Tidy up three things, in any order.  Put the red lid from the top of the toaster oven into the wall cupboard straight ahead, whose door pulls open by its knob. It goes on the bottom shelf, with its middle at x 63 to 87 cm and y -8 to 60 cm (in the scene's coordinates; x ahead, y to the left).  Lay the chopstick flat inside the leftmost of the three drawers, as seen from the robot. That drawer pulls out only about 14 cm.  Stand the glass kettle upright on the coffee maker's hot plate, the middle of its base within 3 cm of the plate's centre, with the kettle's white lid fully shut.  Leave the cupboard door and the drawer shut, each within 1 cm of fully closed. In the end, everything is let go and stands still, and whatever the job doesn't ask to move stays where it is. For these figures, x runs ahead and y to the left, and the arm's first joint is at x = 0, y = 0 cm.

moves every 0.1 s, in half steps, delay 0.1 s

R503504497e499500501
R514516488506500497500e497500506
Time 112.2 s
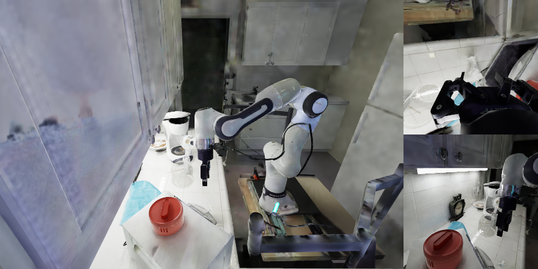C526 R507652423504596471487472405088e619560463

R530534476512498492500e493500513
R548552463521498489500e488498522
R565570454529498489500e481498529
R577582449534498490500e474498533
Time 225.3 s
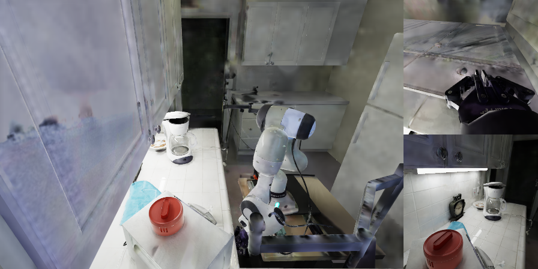C526 R538734401452585519501522403016e584572424

R487512493496498504500
R487512493496496504500
R483512495496496504500
R477512495497496506500
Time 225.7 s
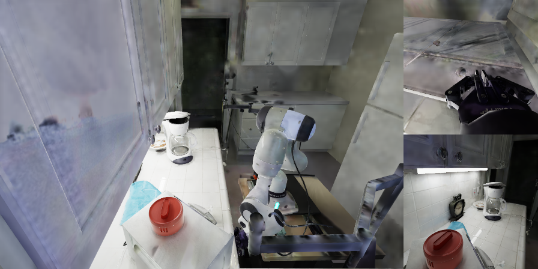C526 R537735400450584519500522403016e583573422

R476510494497498506500
R476508494496498504500
R477506495
R477504495
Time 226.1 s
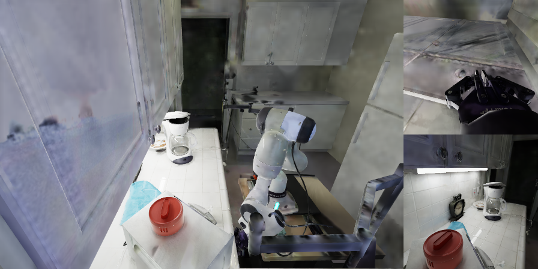C526 R537736400449584519501522402016e583573421

R477502495
R477502495
R477502495
R477502495
R477502495
R504488493500500494540
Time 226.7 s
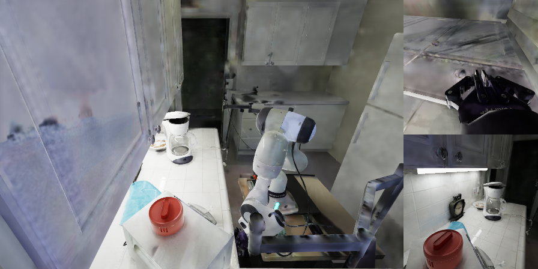C526 R537736400449584519501522402016e583573421

R531474490502502486540
R548466490504502481538
R569432490502504469529
R587402491500506459520
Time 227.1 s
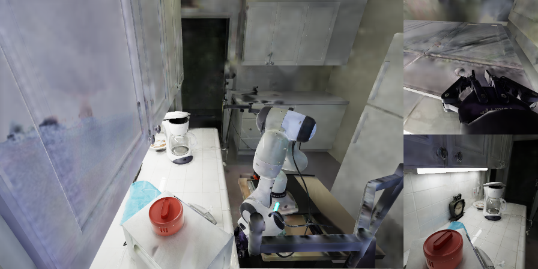C526 R538734399453585523498525403040e584572423

R585370497498506449511
R574344503497506445500
R549326512493504449500e594434705
R537362516490502464500e578454666
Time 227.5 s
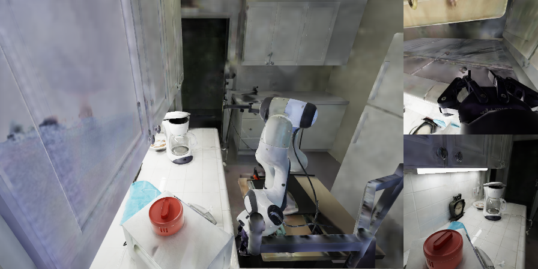C526 R545720397475593528497529404056e591564437

R527360515488500469500
R504366520484498485500
R481358520481496494500
R457350520479496505500
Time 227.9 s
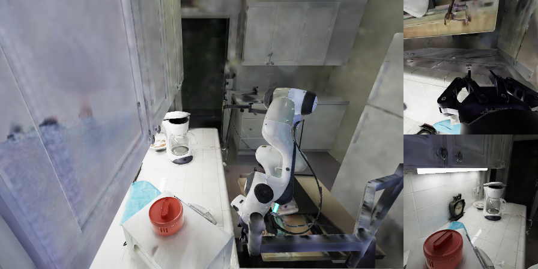C526 R547701397490596525500525403056e600559457

R446344520478494509500
R444344519481490515500
R443344518486486517500
R440346515494478521500
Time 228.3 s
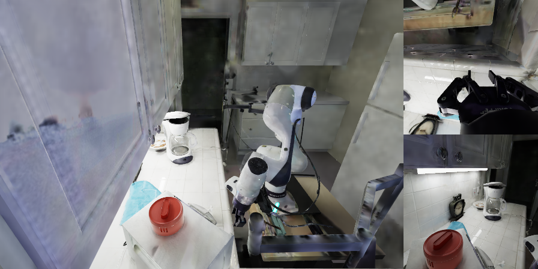C526 R539682399487598517501517402056e608560473

R435346514501472525500
R434350512510466531500
R435354511517462532500
R438358508521460533500
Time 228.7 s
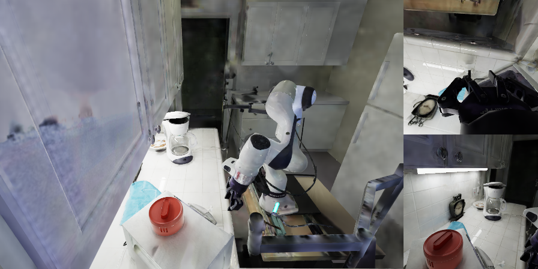C526 R529657400474596513513517402056e614562484

R439360504522458535500
R441362502524458536500e529508510
R441362502524458536500e527508509
R439362504525458534500
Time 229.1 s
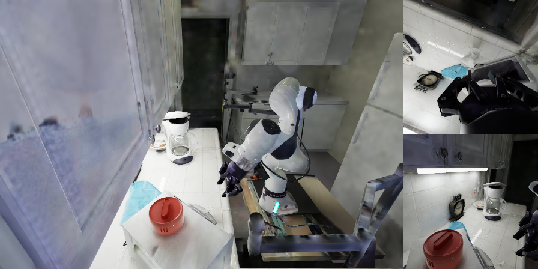C526 R520637400457589516529530409056e617564487

R439362504525460534500
R436362504527460536500
R436362504528460534500
R435366502531462534500
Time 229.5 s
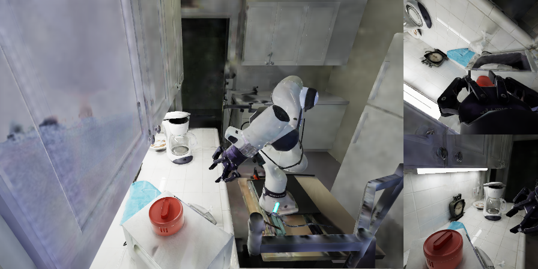C526 R513620400443581516540544419056e619564488

R434368501534462534500
R428376498537466534500
R425380496538468533500
R419388490541470532500
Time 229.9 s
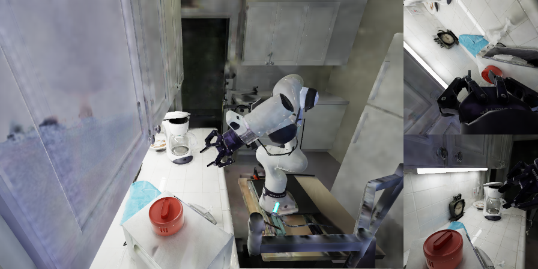C526 R503600402428567516545564438056e620564488

R413396485542472531500
R407404479544474532500
R402410477545476531500
R399414474545476531500
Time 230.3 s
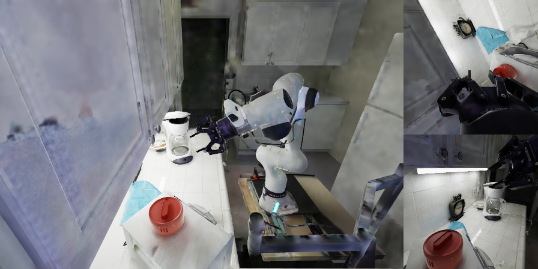C526 R494586404419555520542579455056e619563486

R400416472546476529500
R400416472546476529500
R401416471546478529500
R428440471533482523500
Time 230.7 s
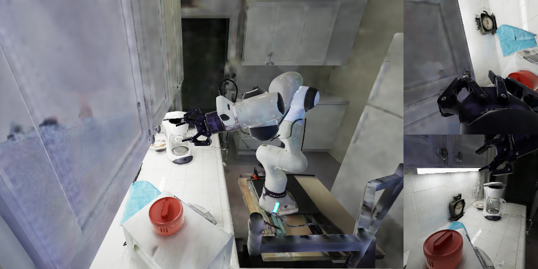C526 R479573404410536524532593482056e615561480

R454464471520486513500
R475482468510488510500
R488488469504488507500
R491490472503488506500
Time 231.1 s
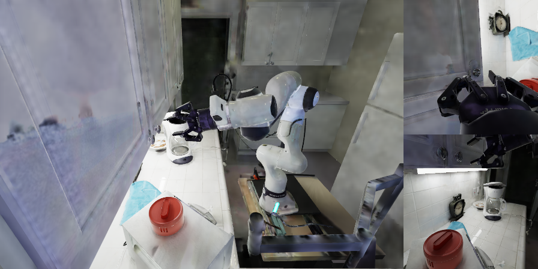C526 R473568404408529525528596492056e613560476

R492492473503488506500
R492496479502492504500
R494498486
R497502492
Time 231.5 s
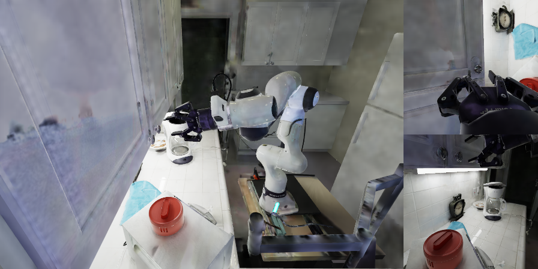C526 R472566401406526521526596495056e613560476

R498500496
hold
hold
hold
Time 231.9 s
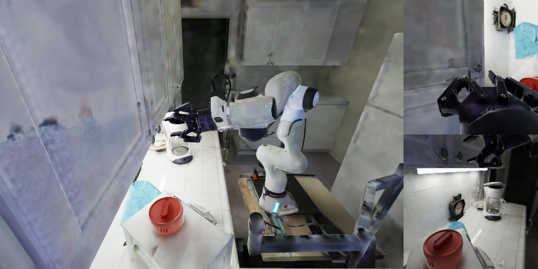C526 R472567400406526521526597496056e612560475

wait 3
R485506502
R470512505
R462514506
R466512504
R470508500
R474506498
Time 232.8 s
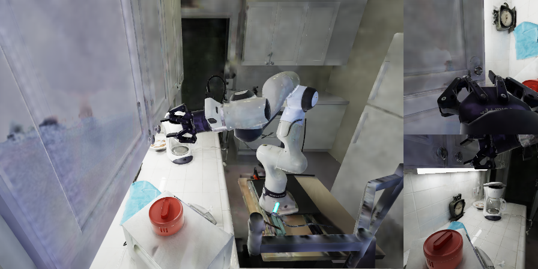C526 R467568401406527521526596495056e610560474

R477504498
R482504499
R482504499
R482504499
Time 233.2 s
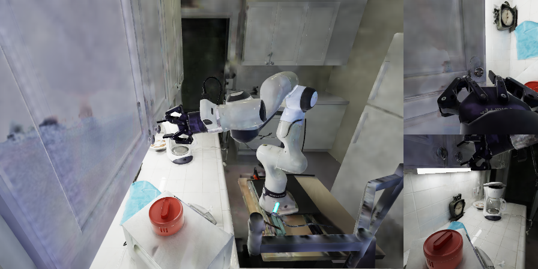C526 R464569402406527521526596495056e609559472

R480502501
R486502501
R491500497
R497500497
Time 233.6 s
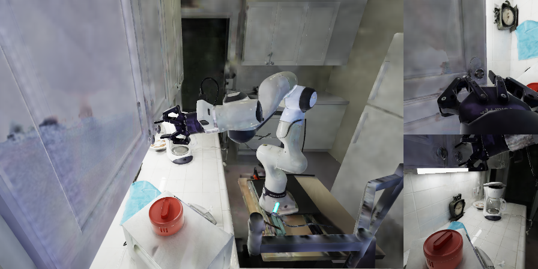C526 R462570402406527521526596495056e608559471

R498498496
hold
hold
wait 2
R500500500500500500460
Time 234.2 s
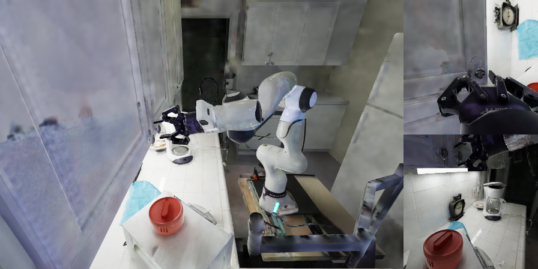C526 R461570402406526521526596495056e608559471

R500500500500500500460
R500500500500500500460
R500500500500500500460
R500500500500500500465
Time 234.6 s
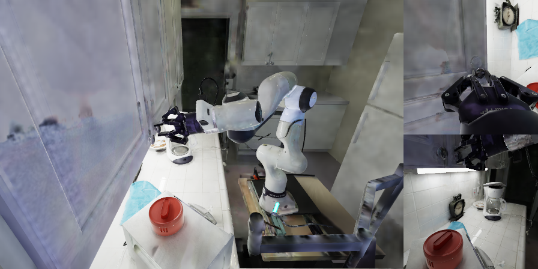C526 R461570402406526521526597495033e608559471

R500500500500500500468
R500500500500500500468
R500500500500500500468
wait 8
R523500502
R544500505
R574500511500498500490
R602500516
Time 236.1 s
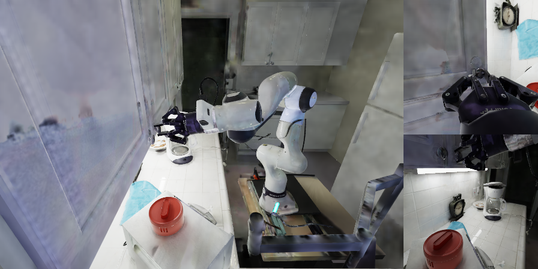C526 R462570402406526521526596495032e608559472

R597500516
R610500523500498500490
R616500528
R609500530
